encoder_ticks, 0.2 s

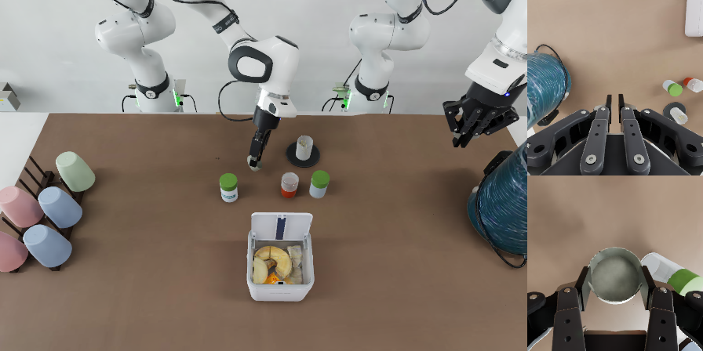R joints 31 9 22 -128 -46 132 15, 398 -27 67, 42 -23 -88, 84 -27 48, 48. L joints -10 4 4 -84 -1 91 5, 589 382 374, 3 1 -100, -14 -99 -1, 12. Camera 1058 -30 889, -59 3 -81, 1 100 2
2399,2147,2295,588,1524,3545,2222,48,1936,2098,2098,1090,2042,3086,2105,12

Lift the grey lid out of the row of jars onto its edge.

2421,2213,2328,673,1562,3384,1999,8,1936,2098,2098,1090,2042,3086,2105,12
